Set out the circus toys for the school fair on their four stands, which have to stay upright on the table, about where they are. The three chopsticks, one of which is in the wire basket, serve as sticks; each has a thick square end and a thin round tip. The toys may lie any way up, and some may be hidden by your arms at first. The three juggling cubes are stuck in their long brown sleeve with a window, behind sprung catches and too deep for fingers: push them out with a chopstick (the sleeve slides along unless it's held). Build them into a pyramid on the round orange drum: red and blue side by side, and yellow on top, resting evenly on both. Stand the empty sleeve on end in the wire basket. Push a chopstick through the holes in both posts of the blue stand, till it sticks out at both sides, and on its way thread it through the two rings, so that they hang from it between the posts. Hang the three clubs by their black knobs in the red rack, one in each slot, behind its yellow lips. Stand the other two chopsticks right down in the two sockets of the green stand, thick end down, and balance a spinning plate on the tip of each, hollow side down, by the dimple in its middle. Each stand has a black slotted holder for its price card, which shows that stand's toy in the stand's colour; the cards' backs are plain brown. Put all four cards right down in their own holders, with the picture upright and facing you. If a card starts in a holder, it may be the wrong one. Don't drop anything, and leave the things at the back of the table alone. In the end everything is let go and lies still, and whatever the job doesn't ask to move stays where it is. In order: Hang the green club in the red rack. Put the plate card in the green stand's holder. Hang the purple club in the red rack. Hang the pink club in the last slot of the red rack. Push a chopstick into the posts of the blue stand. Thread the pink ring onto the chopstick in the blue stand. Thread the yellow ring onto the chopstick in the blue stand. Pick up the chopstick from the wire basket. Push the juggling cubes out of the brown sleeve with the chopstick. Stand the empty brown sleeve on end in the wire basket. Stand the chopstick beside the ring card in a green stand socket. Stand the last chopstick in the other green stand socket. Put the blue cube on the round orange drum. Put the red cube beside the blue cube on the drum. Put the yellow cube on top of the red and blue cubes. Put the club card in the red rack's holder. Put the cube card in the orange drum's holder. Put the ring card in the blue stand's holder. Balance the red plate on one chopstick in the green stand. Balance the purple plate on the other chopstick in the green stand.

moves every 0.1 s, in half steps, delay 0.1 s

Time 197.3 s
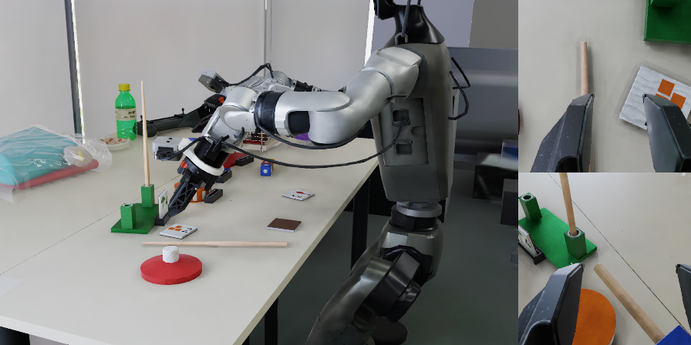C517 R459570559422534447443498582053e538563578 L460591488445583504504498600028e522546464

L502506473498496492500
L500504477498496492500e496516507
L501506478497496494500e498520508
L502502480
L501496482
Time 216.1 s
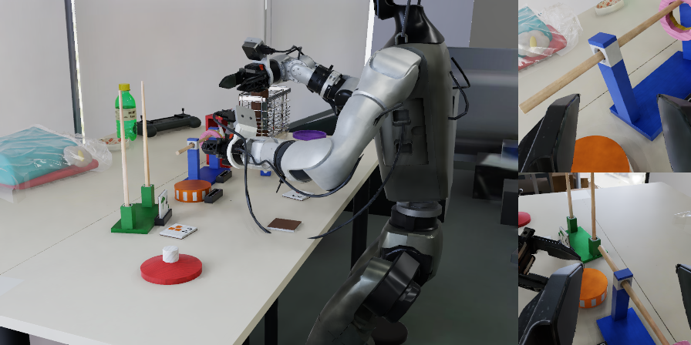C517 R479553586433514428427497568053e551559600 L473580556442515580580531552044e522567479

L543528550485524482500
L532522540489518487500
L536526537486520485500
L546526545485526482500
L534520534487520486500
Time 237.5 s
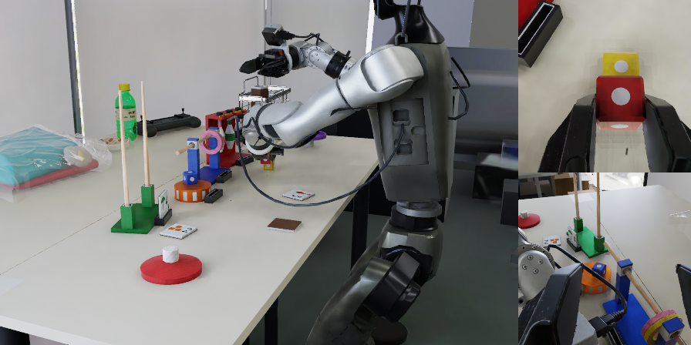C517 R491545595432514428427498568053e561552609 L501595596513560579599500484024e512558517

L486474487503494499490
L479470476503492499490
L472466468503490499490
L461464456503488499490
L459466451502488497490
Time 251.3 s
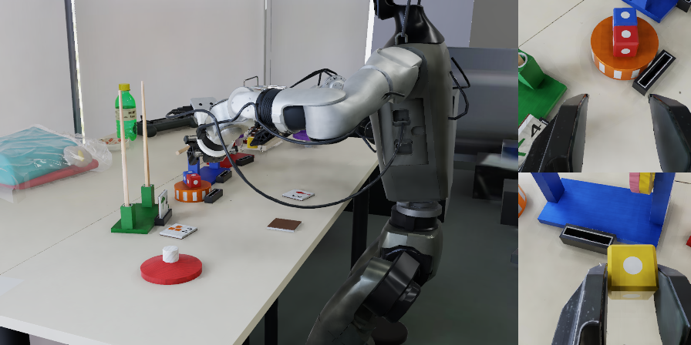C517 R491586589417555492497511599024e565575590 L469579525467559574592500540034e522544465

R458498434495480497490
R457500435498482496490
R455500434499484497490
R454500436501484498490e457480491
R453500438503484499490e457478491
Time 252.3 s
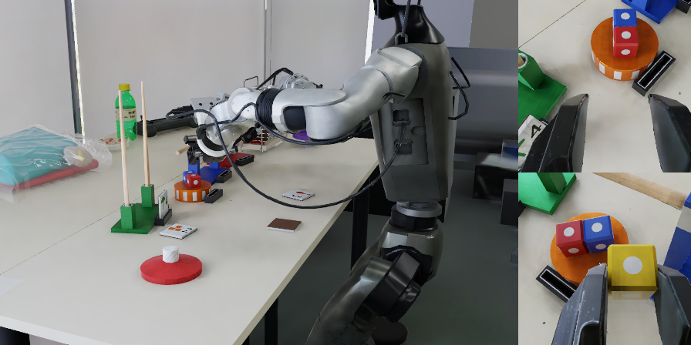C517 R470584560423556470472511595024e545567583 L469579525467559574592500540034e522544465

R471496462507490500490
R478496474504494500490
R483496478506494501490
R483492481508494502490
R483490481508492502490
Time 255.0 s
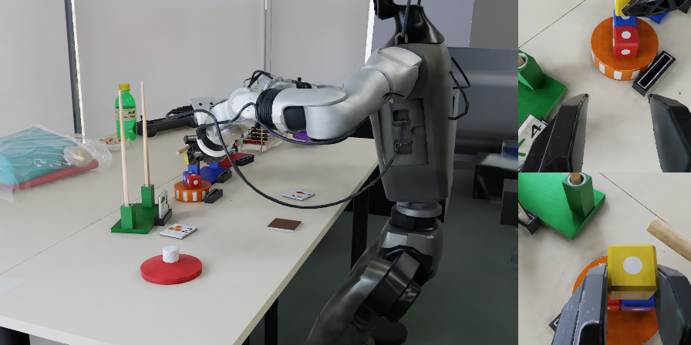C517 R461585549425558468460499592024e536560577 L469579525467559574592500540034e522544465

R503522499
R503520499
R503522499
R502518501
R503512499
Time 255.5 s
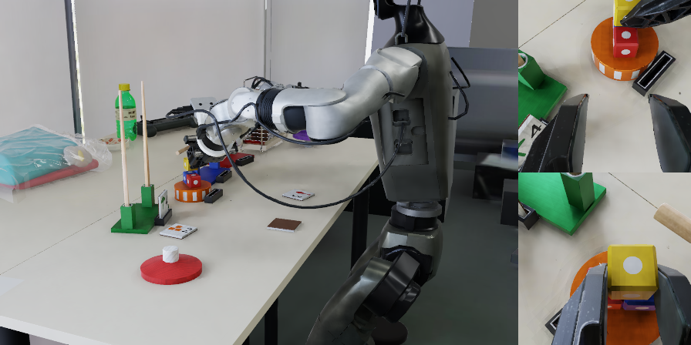C517 R461588549425557468460499592024e537561576 L469579525467559574592500540034e522544465

R503510499
R504508500
R504508500
R504508500
R503506499
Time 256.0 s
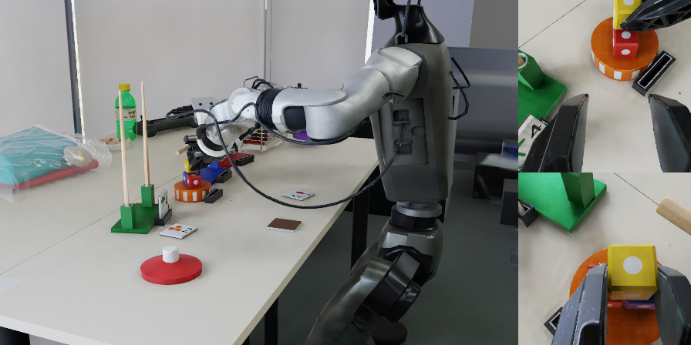C517 R461589549425558468460499592024e537561576 L469579525467559574592500540034e522544465

hold
hold
R500500500500500500514
R500500500499500502512
R499500502499500502507
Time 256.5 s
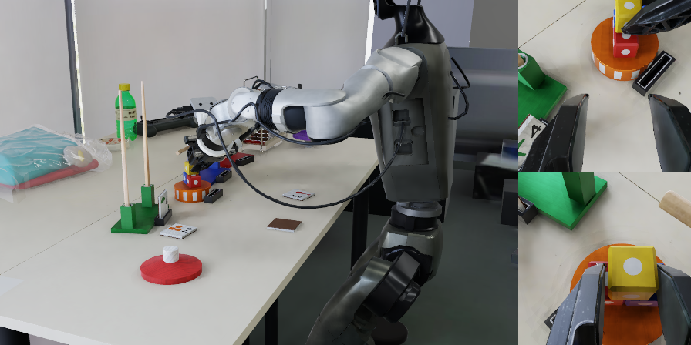C517 R461589549425558468460500592031e537562576 L469579525467559574592500540034e522544465

hold
hold
hold
hold
R508490502500500500532 L499502497487508499523
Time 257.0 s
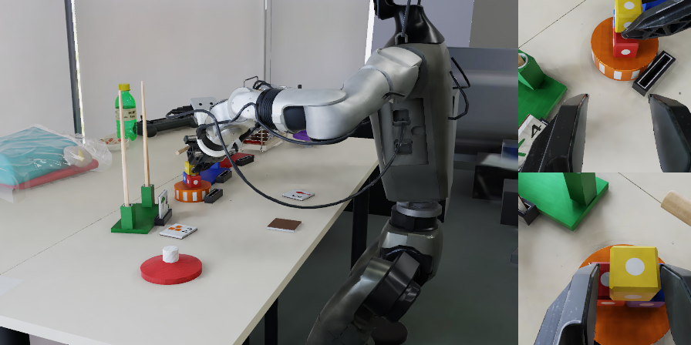C517 R461589549425557467460500592034e537562576 L469579525467559574592500540034e521544465

R517480507500500500532 L498504492474518501523
R533464515498502499518 L497516482465522500512
R543452521 L498526471462522498500
R546452513505488496500 L494528466460524497500
R543458509514476496500 L495530465459524499500
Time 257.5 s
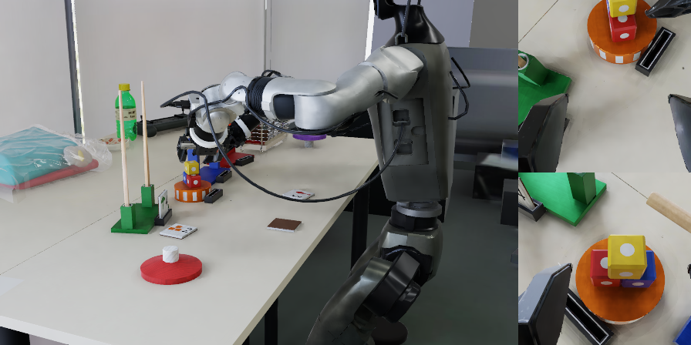C517 R467583551425557468460498592066e539563580 L468578523477571567596507526057e518541468

R541476505522468494500 L493534461461524500500
R542484495522462494500 L494532459461524500500
R542494495523462492500 L490528462462526501500
R544498496523462492500 L489528459461524500500
R545502494524462495500 L489528459461524500500
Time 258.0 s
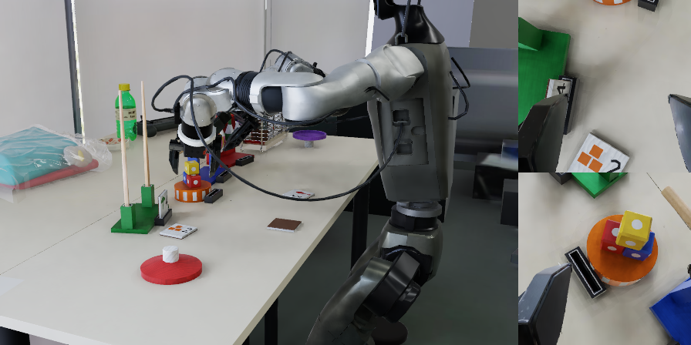C517 R475577553435565461439485578066e539556589 L467583516488587549599512504057e513539472

R547504495524462495500 L490526457461526500500
R545506494524462495500 L489524459462526501500
R545506494524464495500 L489524459462526501500
R542510495523466497500 L488522461461526503500
R540510498524466498500 L490520462461526503500
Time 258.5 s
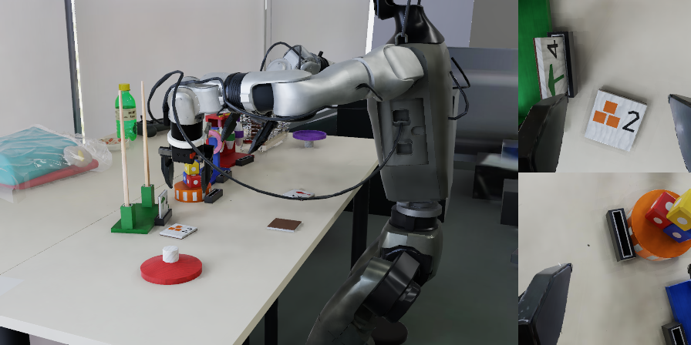C517 R485578552450575457418476552066e540549596 L465588508495597526598510481057e510539477

R538510499524466498500 L491518467460526502500
R538512499524466498500 L492516470461526500500
R538514499524466498500 L492510474460526502500
R537514501524466498500 L494508478461526503500
R535516500524466498500 L496504486473518503500
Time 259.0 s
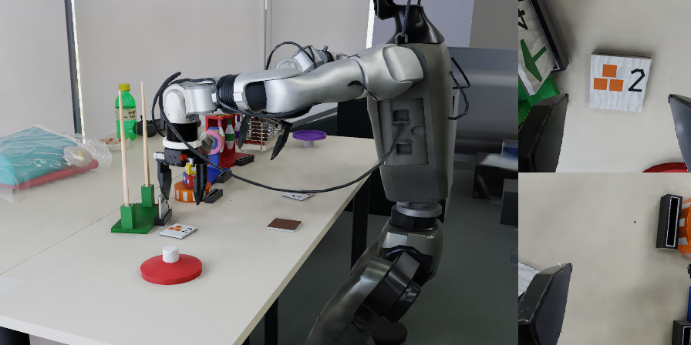C517 R495582550465585460406471520066e540543599 L463591503496600500592504460057e507539481

R533516499523466500500 L497502494486508501500
R532516500523468500500 L497498498495502501500e495486509
R532516500525468501500 L495498501e496484507
R532514500525468501500
R531514499524466498500
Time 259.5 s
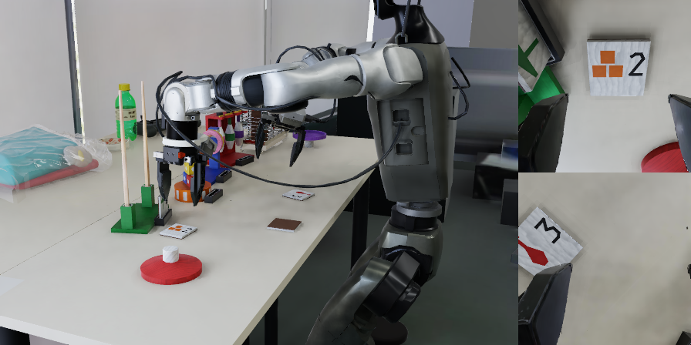C517 R505586549477592469405472487066e538537598 L463591501495600492589501455057e506537483

R531514499524466498500
R529514498523468500500
R528514500523468500500
R523510500523470500500
R511506502516480500500
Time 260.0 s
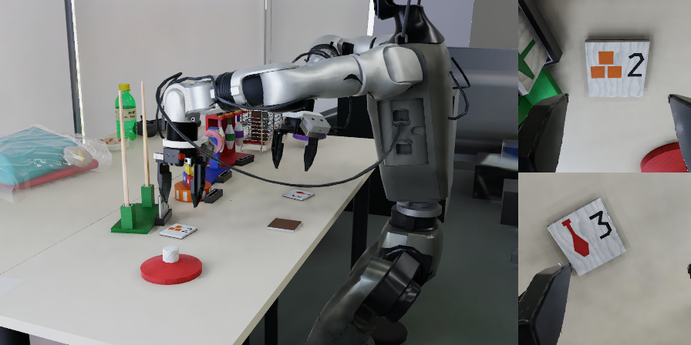C517 R513589547487597482413480455066e535533595 L463591501495599491589500455057e506537484

R509504501513482501500
R508504502513482501500 Le498488503
R508502498513480501500 Le498486503
R502502501509490501500 L504502498
R500500500511488502500 L504504493
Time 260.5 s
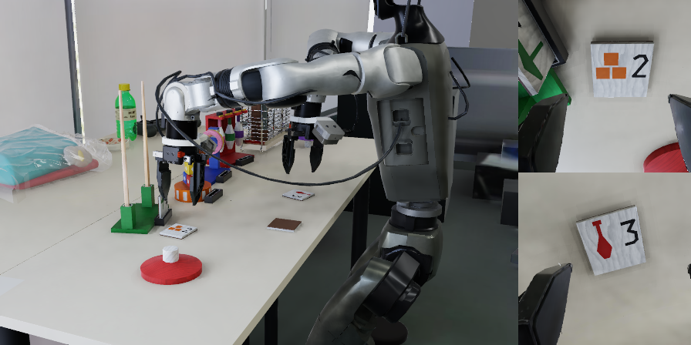C517 R517591547491599492422487439066e533530590 L462591502494599491589501455057e506535484

R503500499513482501500
R501500498513480501500
R500500500516478500500
R497500501521472500500
R493500500513482501500
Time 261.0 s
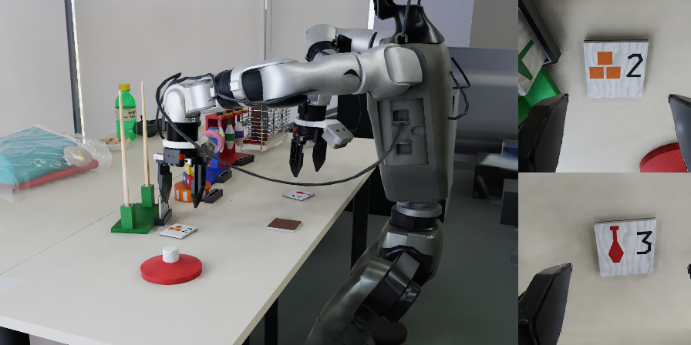C517 R520591547493600502435497424066e531527586 L463592501495599491589500455057e506535484

R490500501505496503500
R488498500
R489496498
R489496498
R489496498
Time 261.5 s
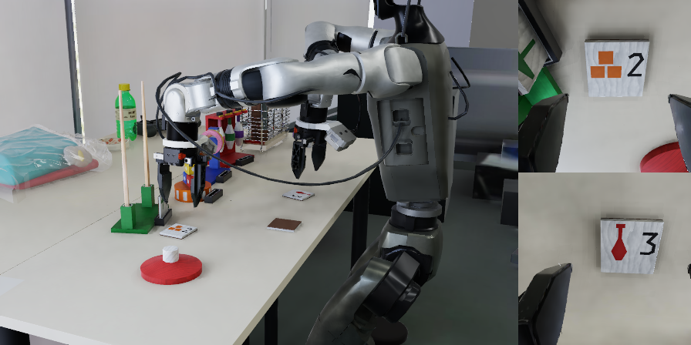C517 R520591547493600506440501420066e530526584 L463591501495599491589501455057e506535484

R489498498
R492498498
R494498499
hold
hold
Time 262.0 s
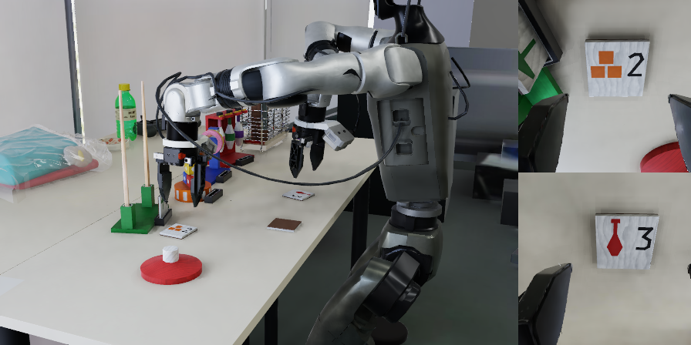C517 R519591547491599506439499421066e530526584 L463591501495599491589501455057e506535484

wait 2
R499524502 L499512497
R495546504499502497500 L499524495
R494542506 L499522495
R494536506 L500526496
R495534504 L500528496
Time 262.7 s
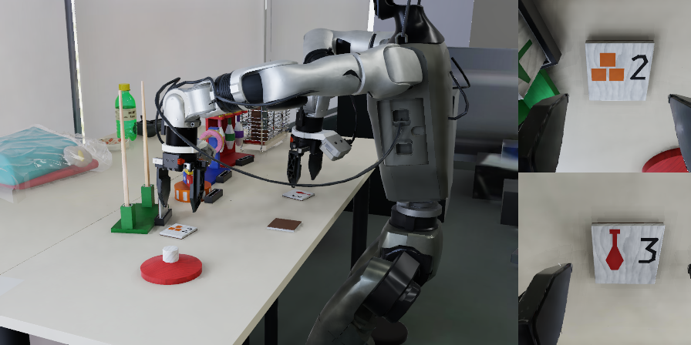C517 R518597548492600505437499422066e529530584 L462594501494599491589501455057e506536484

R498532503 L501528494
R498524503 L501526494
R499518502 L500526496
R502516501 L500526496
R502512501 L500520496
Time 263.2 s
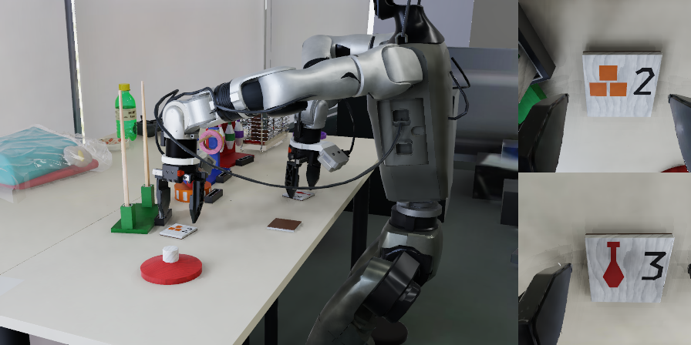C517 R518602548492600505437499422066e529533583 L462599500494599492589501455057e506539485

R502508501 L501518494
R503504499 L503520495
R503504499 L503522495
R503502499 L503520495
R504502500 L503514495
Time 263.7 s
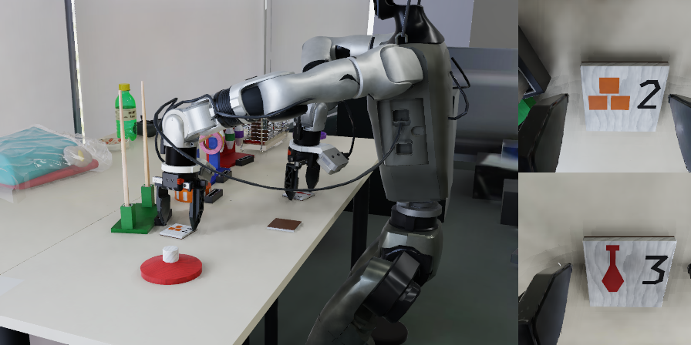C517 R517603548492600506437499422066e529534583 L462602500494600492589502455057e505541486

R504502500 L503508495
L503508495
L503506495
L503506495
L504504498
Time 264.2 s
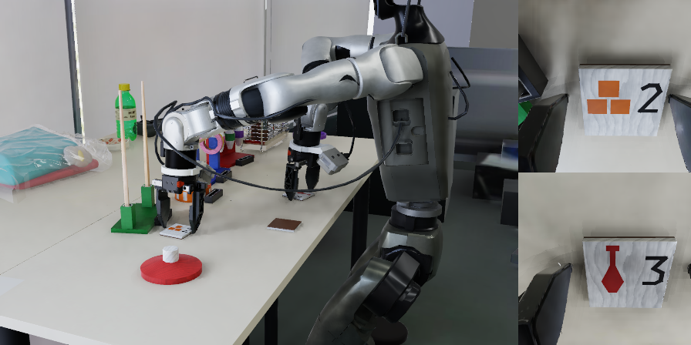C517 R517603548492600506437499422066e529534583 L462603500494600492589501455057e505541487

L501504498
hold
hold
R502500501500500500471 L503502499498498499480
R502500501500500500471 L503502499498498499480
R502500501500502500484 L502502501498500499489
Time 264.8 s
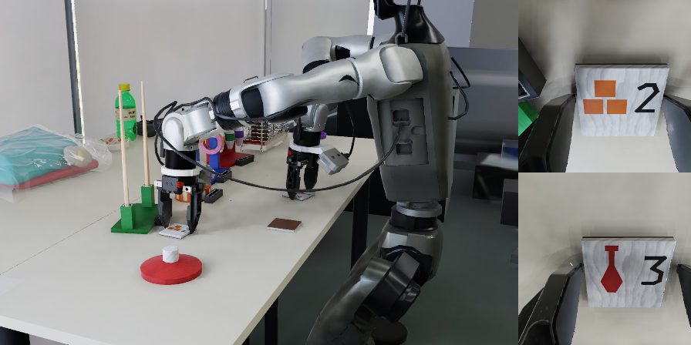C517 R517603548491599505438499422049e529534583 L462603500494599491590501456047e505541487

R502500501500502500493 L502502501499500497493
R502500501500500500493 L502502501501500498493
R500500500501500498493 L503502499500500500493
R500500500
hold
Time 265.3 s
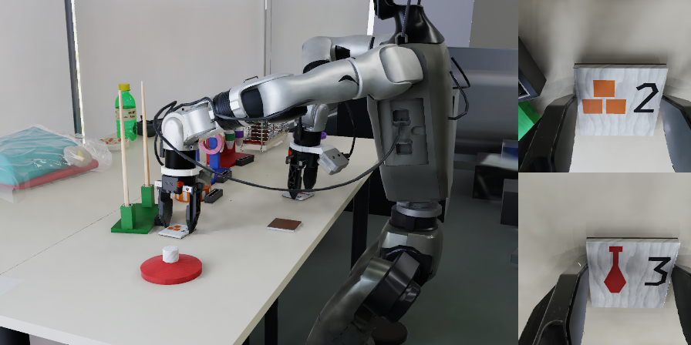C517 R517603548491599506437499422045e529534583 L462603500495599491590501456045e505541487

hold
hold
R501478498496504502490 L509482496
R500454500494508506490 L516464493
R493448500485518514490 L521452500510494503490
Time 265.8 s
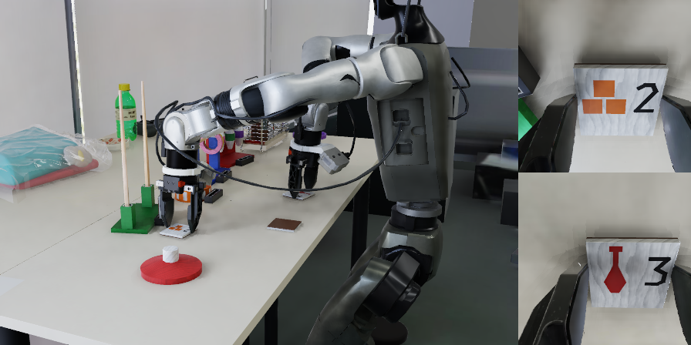C517 R518602549492600506437499423045e530534584 L463602499495599490590500455045e506540485

R485458503476528521490 L517446510519488511490
R480468507473532523490 L517448531530480515490
R475470511473532523490 L516452549535478520490
R468470516473532526490 L517456563537476519490
R465470521473532526490 L515454569538474522490
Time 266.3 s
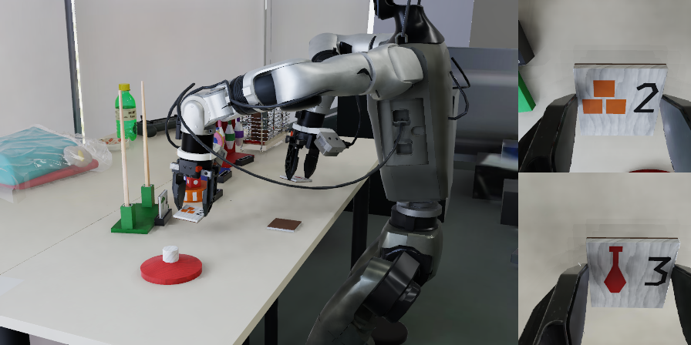C517 R515595552479598493423479440045e534533593 L468594500489599503594512468045e511534475

R462470526473530526490 L514454575538474522490
R458470529473530526490 L515454578536474521490
R457470530473530526490 L514456580536474521490
R457470530472530528490 L512456579536472521490
R455470534474530529490 L511458576536472521490
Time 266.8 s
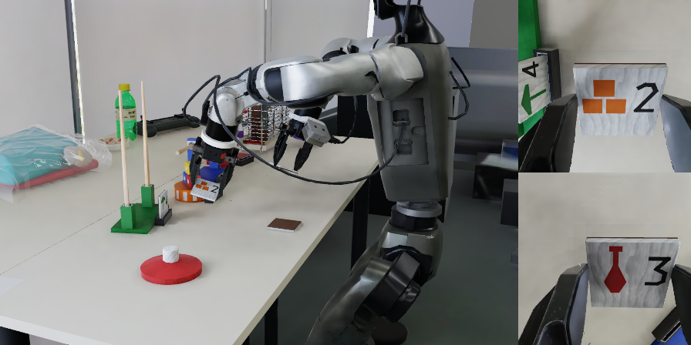C517 R509591560461591483415458467045e544536604 L473588515473593524595530493045e513534471

R455470534474530529490 L509458577536474521490
R453470537474530529490 L507458571536474521490
R453470542474532529490 L505458568535474523490
R453470545474532529490 L501460561535474523490
R455468546474532529490 L498462555537474524490e500566523
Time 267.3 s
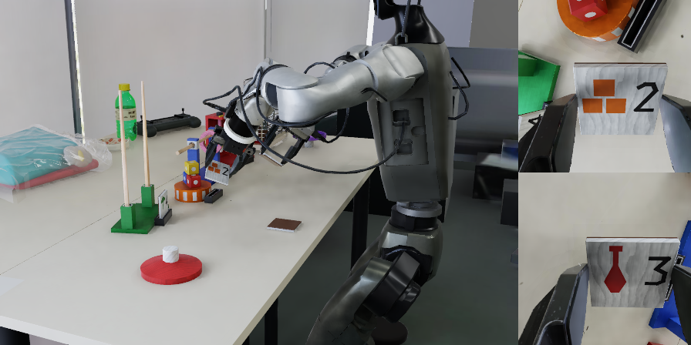C517 R502589569442579478419441498045e556540610 L477584531456581539590539521045e512542474

R457468547474532529490 L494466545537472524490e507568520
R458468548476532530490 L492464542536472526490
R462470550476532530490 L488466532536472526490
R463470552477534528490 L490472529536474526490
R467470553475534527490 L489476523536472526490
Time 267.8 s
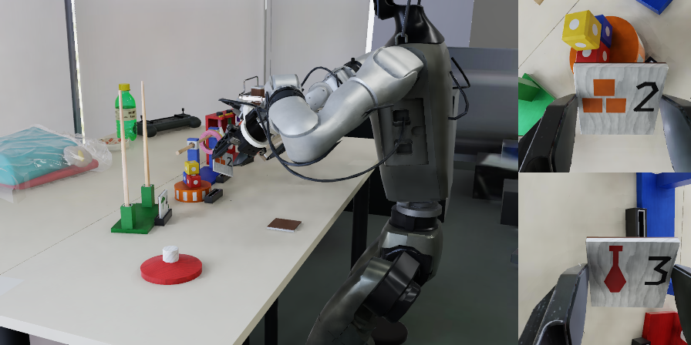C517 R496587579425564481434431529045e564544612 L479582540438563546578541548045e515557479

R469470554477534528490 L486476520538472527490
R472470553476534530490 L486484513536474526490
R473470554476534530490 L487488511535474527490
R477472551476534530490 L488490509537474528490
R480472551476534530490 L487492506536474526490
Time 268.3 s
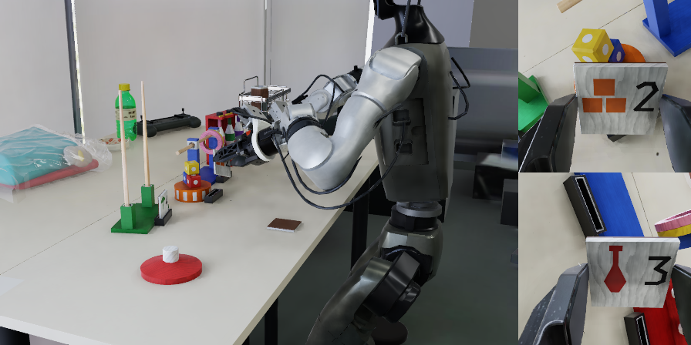C517 R492585590413548492456430557045e570548612 L478584543421542544559535572045e523568480

R482472550475534527490 L485496503536474526490
R484474551475534527490 L486500504536474526490
R485476549475534527490 L487504502536474526490
R488478549477534528490 L489506503533476526490
R490478550477534528490e512534484 L490510506523484520490
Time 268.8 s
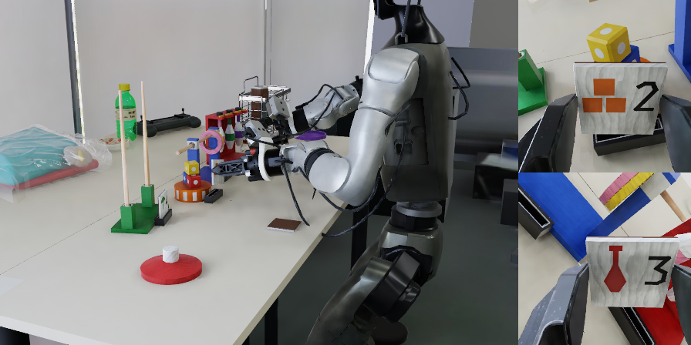C517 R490584599406533507484439578045e573554610 L476588543408520534538521590045e533576484

R492480549477536528490e510536483 L492516507514492515490
R495480548477536528490 L494506506507498508490
R496482546478536526490 L499496506504502505490
R498488543476536525490 L503492506
R497492540476536525490 L503490506
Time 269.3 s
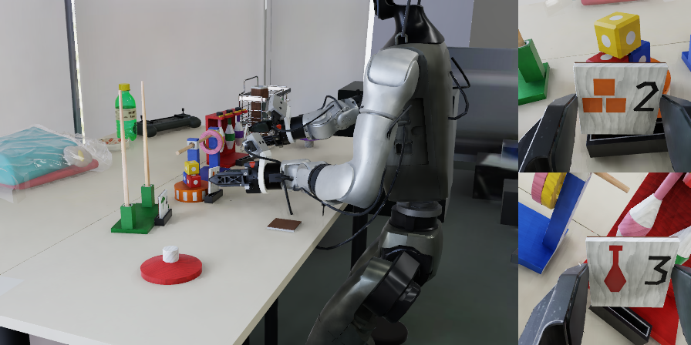C517 R490585607406520526515455588045e575562605 L474592543405512529530516594045e536579488

R498496536476534525490 L503492506
R499498534477534524490 L503492506
R499502530477536524490 L503492506
R499504525480534523490 L501492505
R501502519486524515490 L501494503
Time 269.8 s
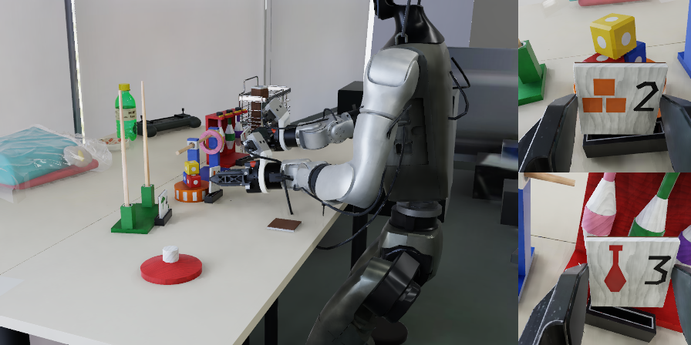C517 R489587612412513546543478588045e572569599 L475592544405512530531516594045e536579488

R500500516495514509490 L499496502
R497500510500506507490
R494502506500504507490
R492500502501502505490
R493498500
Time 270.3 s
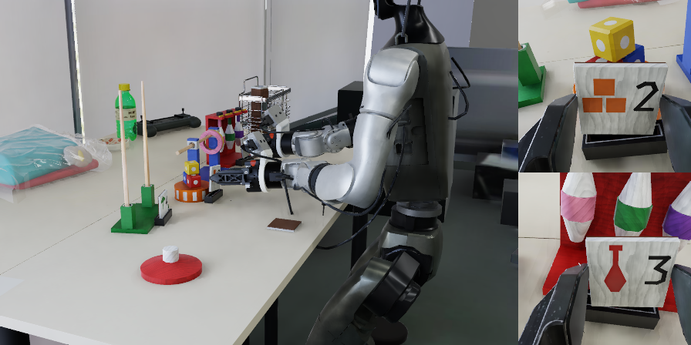C517 R489591614417512554552485584045e571573595 L475591544405511530531516594045e536579488

R493492500
R494488499
R495488497
R495488497
R495488497
R495490497
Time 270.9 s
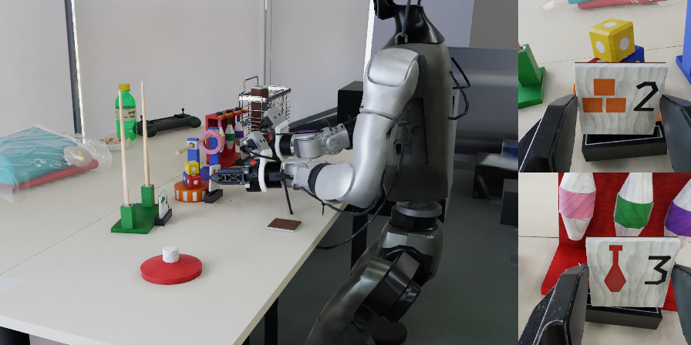C517 R489592614417511554553485584045e570573595 L475591544405511530531516594045e536579488

R497492498
R498494499
hold
hold
hold
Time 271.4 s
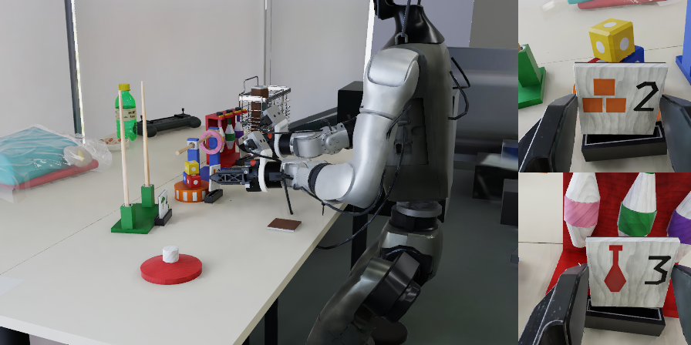C517 R488591614416510554552485584045e570573595 L475591544405511530531516594045e536579488

hold
R503504502500502500490
R505508503
R503510502
R504514500
R504516498
R504514498
R503516495
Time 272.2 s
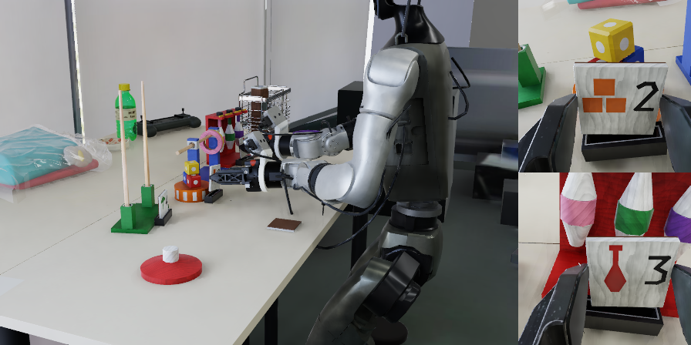C517 R488591614417509555553485583045e569573594 L475591544405511530531516594045e536579488

R500514493
R501518494
R502520497
R503522502488500505490
R503526506475500511490
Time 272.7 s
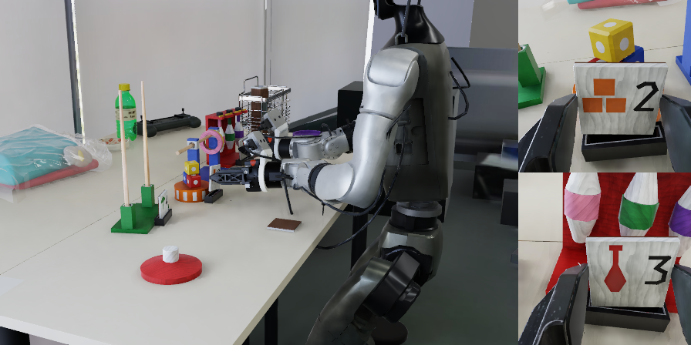C517 R488592614417507555553487583045e569574593 L475591544405511530531516594045e536579488

R505524507473500510490
R505522503481500505490
R507518500491500499490
R504512500
R504510498
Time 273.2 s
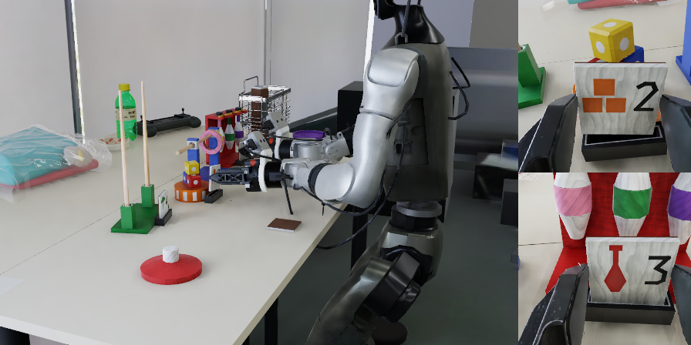C517 R488594615416508553553498585045e569575591 L475591544405511530531516594045e536579488

R504512498
R503510499
R503508499
R503506499
R503504499
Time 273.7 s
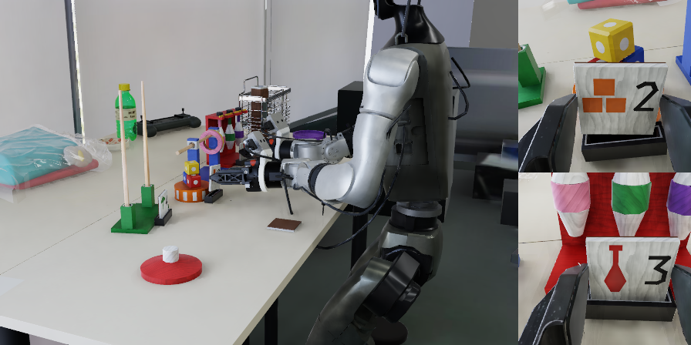C517 R488595614416509553554499584045e569575591 L475591544405511530531516594045e536579488

hold
hold
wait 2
R500500500500500500514
R500500500500500500514
R498498499500500500509
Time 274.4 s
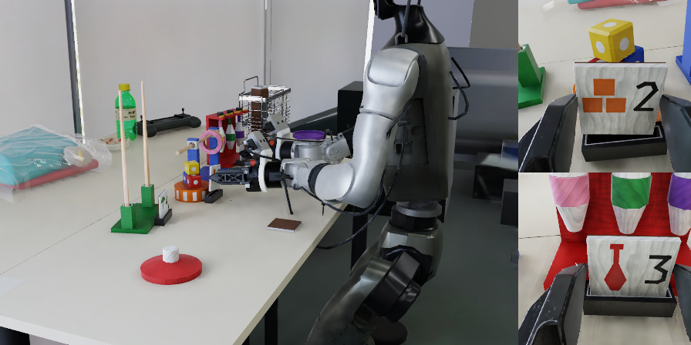C517 R489596614416510553554499584052e569575591 L475591544405511530531516594045e536579488

R497496501
R497496501
R497496501
R497496501
R497496501
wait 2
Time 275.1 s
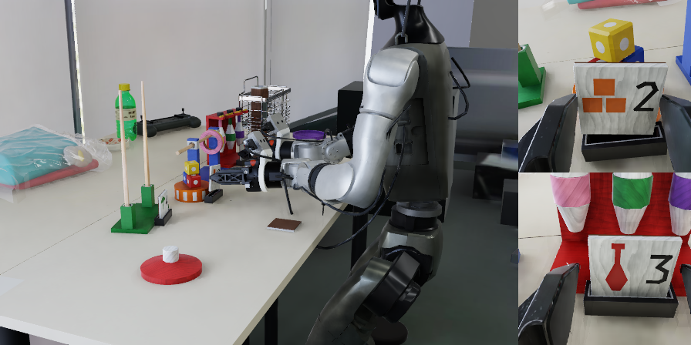C517 R489596614416510553553499585057e569575591 L475591544405511530531516594045e536579488

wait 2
L503502499
L504504500500498500490
L503506502
L503508499
L503510499
L503512499
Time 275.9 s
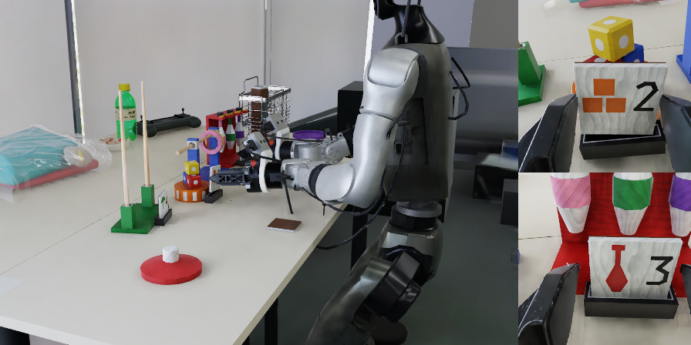C517 R489596614416510553553499584057e569575591 L475592544405511529530515594045e536579488

L505512503
L508510507
L508514507
L506518506
L504522500511502493490
